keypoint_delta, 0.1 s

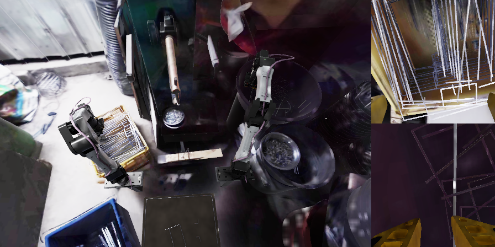R 377 797 682, 7 96 28, 95 2 -31, 29. L -515 958 444, 2 100 -1, -34 2 94, 94. Camera 1355, -1 88 48, 100 1 0

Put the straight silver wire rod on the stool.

R506499500502501501510500496 L500500500499500504502500496
